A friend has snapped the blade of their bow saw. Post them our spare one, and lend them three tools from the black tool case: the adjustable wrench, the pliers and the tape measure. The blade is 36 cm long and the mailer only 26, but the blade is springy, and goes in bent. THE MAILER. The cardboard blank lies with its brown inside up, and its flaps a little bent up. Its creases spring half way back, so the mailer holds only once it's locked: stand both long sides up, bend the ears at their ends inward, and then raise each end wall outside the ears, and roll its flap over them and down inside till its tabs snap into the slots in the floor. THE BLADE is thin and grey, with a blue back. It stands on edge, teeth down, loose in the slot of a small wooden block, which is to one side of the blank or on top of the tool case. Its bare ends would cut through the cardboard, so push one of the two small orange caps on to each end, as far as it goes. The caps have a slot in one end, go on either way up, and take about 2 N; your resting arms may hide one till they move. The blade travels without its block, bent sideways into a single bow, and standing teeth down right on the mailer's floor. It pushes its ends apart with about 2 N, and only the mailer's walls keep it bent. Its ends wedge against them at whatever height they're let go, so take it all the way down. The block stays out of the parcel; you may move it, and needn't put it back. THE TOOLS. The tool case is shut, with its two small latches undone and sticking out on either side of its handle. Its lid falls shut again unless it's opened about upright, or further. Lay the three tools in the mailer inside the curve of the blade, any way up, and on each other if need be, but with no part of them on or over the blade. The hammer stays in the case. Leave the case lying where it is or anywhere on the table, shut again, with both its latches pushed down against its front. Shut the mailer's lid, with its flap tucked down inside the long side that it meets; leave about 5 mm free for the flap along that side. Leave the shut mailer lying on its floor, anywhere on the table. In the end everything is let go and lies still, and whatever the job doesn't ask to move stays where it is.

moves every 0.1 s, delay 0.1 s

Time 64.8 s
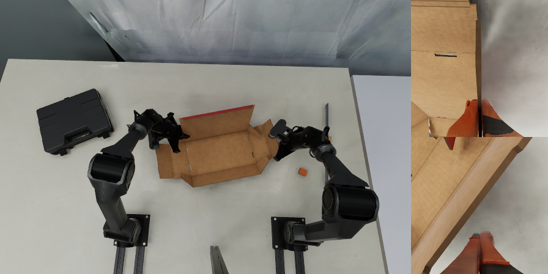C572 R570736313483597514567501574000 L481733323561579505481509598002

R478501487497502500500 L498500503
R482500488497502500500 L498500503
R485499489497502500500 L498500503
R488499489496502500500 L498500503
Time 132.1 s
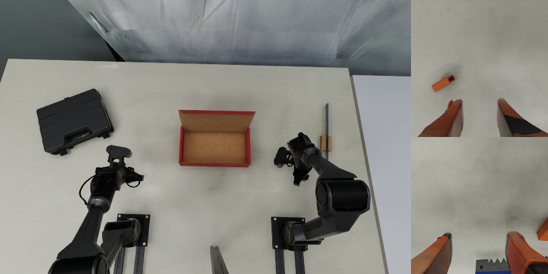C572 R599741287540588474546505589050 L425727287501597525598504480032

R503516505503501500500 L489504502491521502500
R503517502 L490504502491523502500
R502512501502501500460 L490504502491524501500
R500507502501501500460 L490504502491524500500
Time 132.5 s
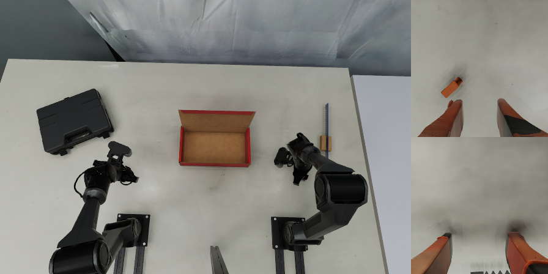C572 R601745288541588476546503589035 L421728288503599516590504457032

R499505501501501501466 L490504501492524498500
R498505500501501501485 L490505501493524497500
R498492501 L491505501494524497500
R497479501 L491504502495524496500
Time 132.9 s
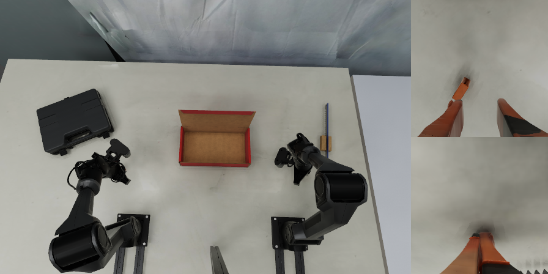C572 R601745288541588476546503589000 L417730289507599509576500435032

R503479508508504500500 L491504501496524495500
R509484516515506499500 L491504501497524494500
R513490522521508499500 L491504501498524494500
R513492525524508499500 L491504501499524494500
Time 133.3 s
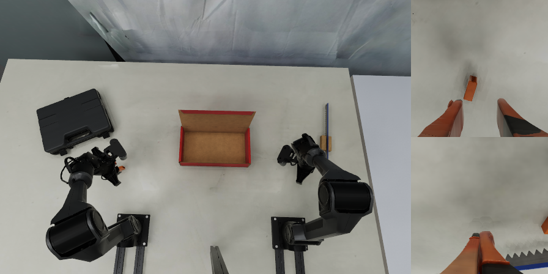C572 R603740291541590483550493586000 L413731290513599505556496417032

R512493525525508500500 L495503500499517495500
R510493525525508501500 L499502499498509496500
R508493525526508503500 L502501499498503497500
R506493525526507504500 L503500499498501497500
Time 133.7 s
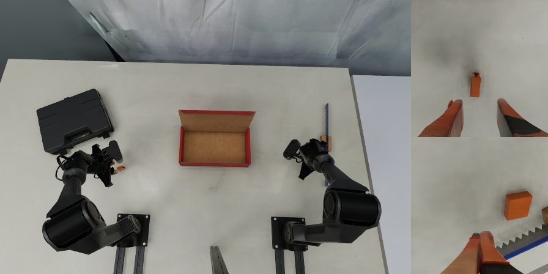C572 R607738297541591502557472577000 L411732290516599503544496410032

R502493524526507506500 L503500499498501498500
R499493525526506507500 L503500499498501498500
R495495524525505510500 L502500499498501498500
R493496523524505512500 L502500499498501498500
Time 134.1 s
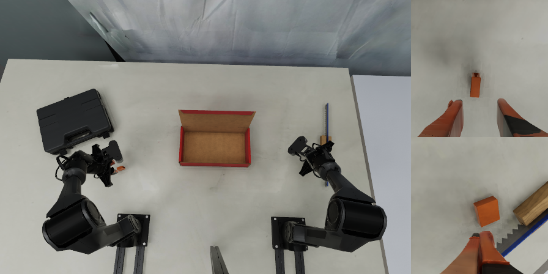C572 R609737302537591521563459566000 L411732290516599503544496410032

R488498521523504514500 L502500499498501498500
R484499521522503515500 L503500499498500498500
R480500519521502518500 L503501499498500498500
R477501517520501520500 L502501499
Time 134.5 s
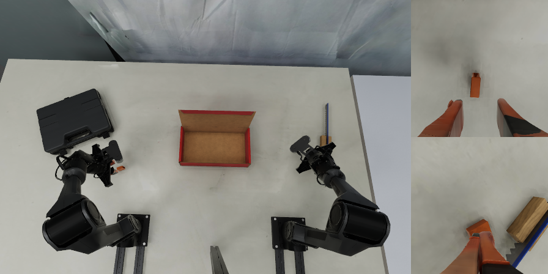C572 R605738307524588541573456552000 L411732290517599503543495410032

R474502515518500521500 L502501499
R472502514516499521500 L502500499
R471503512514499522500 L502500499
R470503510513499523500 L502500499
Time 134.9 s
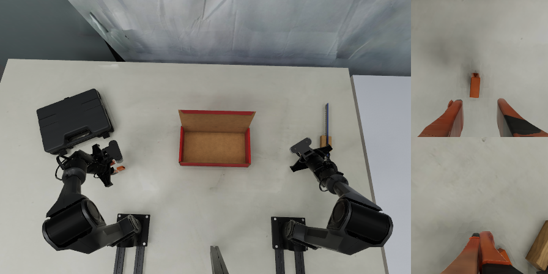C572 R597740310505583556582465545000 L411732290517599503543495410032

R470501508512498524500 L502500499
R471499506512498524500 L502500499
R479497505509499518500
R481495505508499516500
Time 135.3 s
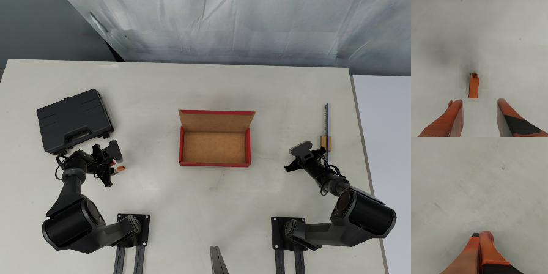C572 R589741311485576564587480544000 L412732290518598502543494410032

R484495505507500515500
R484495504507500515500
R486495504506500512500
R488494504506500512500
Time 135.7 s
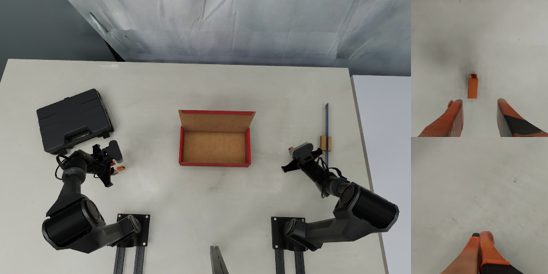C572 R585740311476569568590489543000 L412732290518598502543494410032

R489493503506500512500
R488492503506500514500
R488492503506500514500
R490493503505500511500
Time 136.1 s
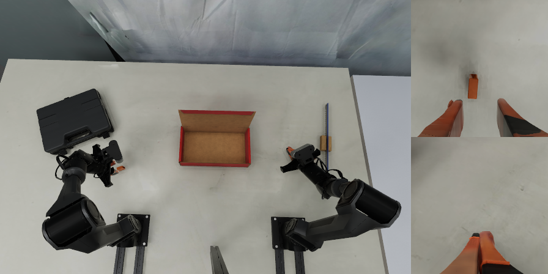C572 R583740311469564571590496543000 L412732290518598502543494410032

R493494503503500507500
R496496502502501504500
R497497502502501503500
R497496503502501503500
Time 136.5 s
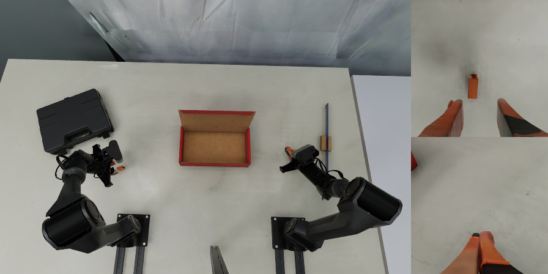C572 R582739311466561571590500543000 L412732290518598502543494410032

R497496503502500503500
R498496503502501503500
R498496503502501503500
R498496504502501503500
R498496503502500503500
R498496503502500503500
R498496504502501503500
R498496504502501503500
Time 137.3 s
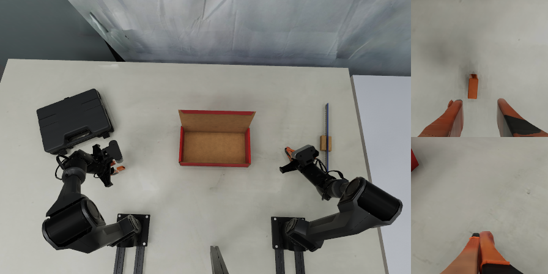C572 R582739311466561571590500543000 L412732290518598502543494410032

R498496504502501503500
R511496512503504498540
R524496521503508493540
R528496523503509492528
R534496523502511489508
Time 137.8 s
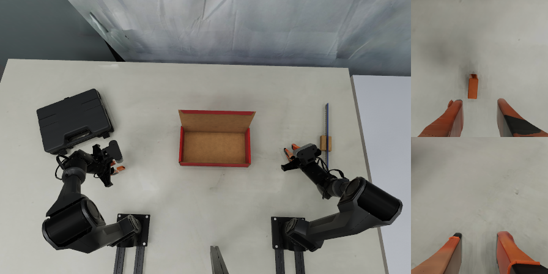C572 R587739315473562574593495537039 L412732290518598502543494410032

R538495522501512488500
R531495517501510490500
R534492515500511489500
R538489514498513488500
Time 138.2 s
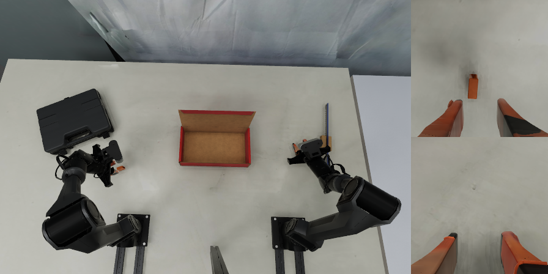C572 R597740318488566574595485528039 L412732290518598502543494410032

R530489512499510490500
R531488508498512491500
R534487505496514491500
R538484501493517491500
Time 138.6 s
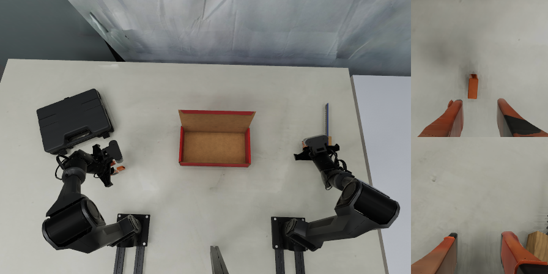C572 R607739320505570571595475518039 L412732290518598502543494410032

R538483497491518493500
R530483490490518497500
R524484486489517500500
R514486483488516504500
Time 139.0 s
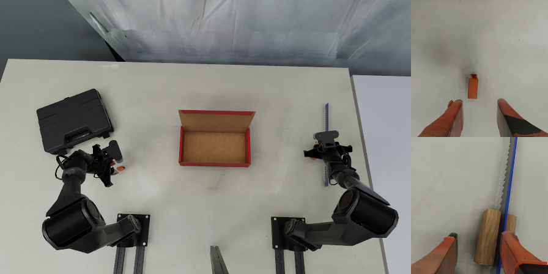C572 R620735315525579556595469502039 L412732290518598502543494410032

R507487482487515507500
R497488482488513512500
R490489485489510514500
R489491492494506511500
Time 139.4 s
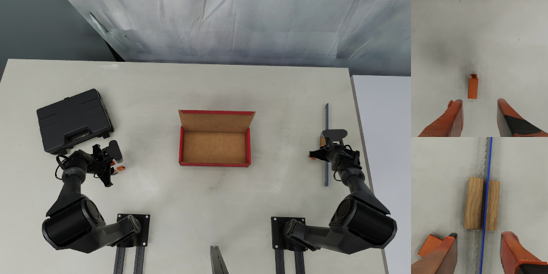C572 R620732308524590538597478492039 L412732290518598502543494410032

R490492495495505510500
R491492497496504509500
R491491498497504509500
R492492499498503508500
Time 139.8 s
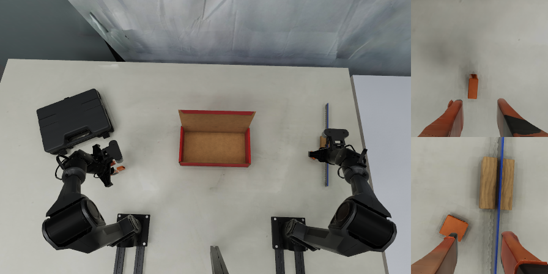C572 R616731304515595529599488489039 L412732290518598502543494410032

R493493500498503508500
R493493502498502509500
R493494502498503510500
R493496502497502510500
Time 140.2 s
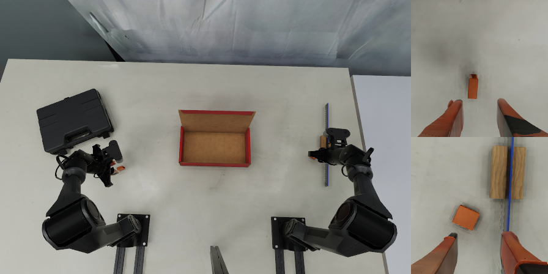C572 R614730303506597524599497487039 L412732290518598502543494410032

R495498503498502507500
R498499504500501503500
R500498505
R501498505
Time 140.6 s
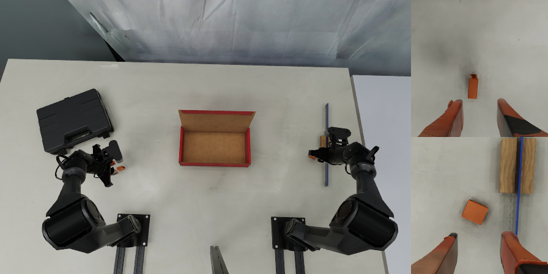C572 R612730302501598521599502486039 L412732290518598502543494410032

R501498505
R501498505
R501498505
R501498505
R501498505
R501499504
R501499503
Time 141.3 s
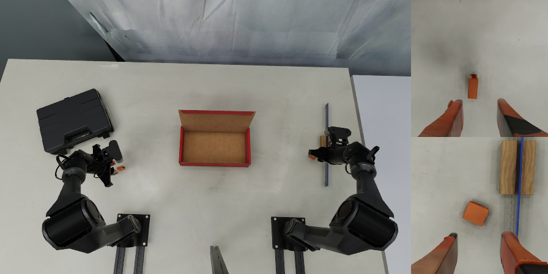C572 R612729303501598522599502486039 L412732290518598502543494410032

R501499503
R501500503
R501500503
R501500502
R501499503
R501499503
R501499503
R501499503
R501499502
R501500502
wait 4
R498502502497494499507
R495506502493487497507
R493508501490481496500
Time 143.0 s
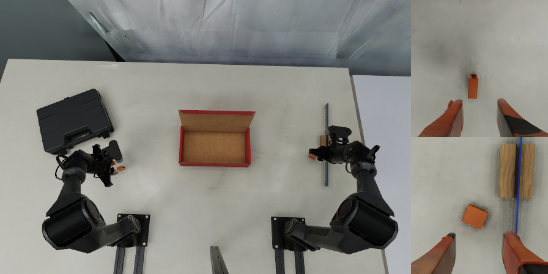C572 R612730305501598521599501489046 L412732290518598502543494410032

R491509498488478496500
R492509496487478495500
R492508496487478495500
R494508496487479495500
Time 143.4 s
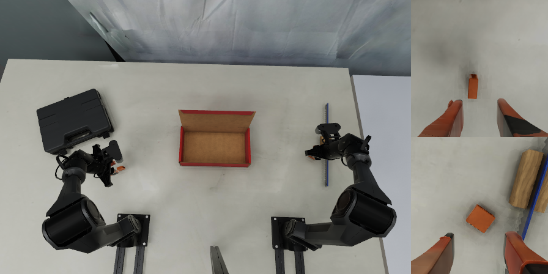C572 R610733305502599510599496513046 L412732290518598502543494410032

R495507496487479495500
R496507496486479494500
R496506496486479494500
R498505496486479494500
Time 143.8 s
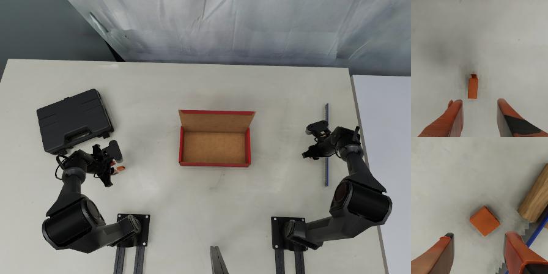C572 R609735306507600499593493536046 L412732290518598502543494410032

R499505496486479494500
R500504497486479493500
R500503498486479493500
R500502498486480492500
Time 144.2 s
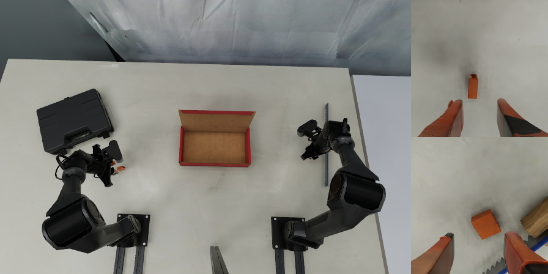C572 R608737307515598489582494557046 L412732290518598502543494410032

R501502499486480492500
R502501499486480492500
R503500500486480492500
R503499501486480491500
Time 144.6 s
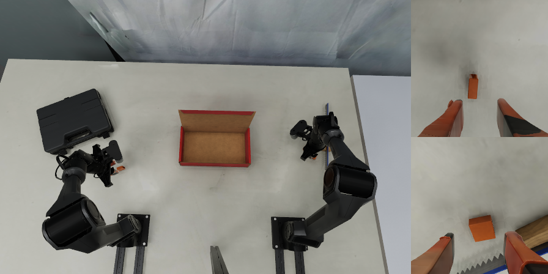C572 R608738308524595482569496573046 L412732290518598502543494410032

R503498502486481491500
R503497500489487493500
R503497497493493495500
R502497495496497497500
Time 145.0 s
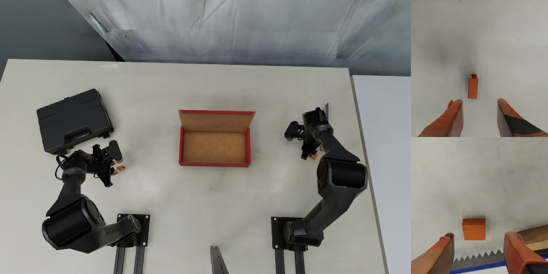C572 R608738311535591478553500585046 L412732290518598502543494410032

R502497495497499498500
R502498495497500499500
R502498495497500499500
R502498495497500498500
R501498494497500498500
R501498494497500499500
R502498494
R502497494
R501497495
R501498495
R507508488496500497500
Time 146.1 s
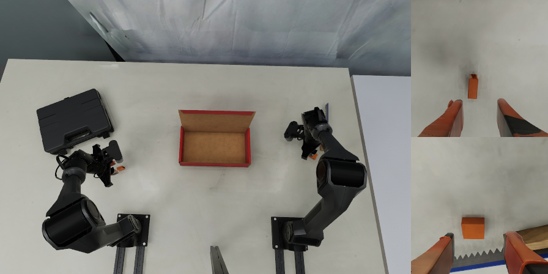C572 R608738311536591477553501585046 L412732290518598502543494410032

R513518481494500496500
R513520481495500496500
R511516486497500497500
R508511491
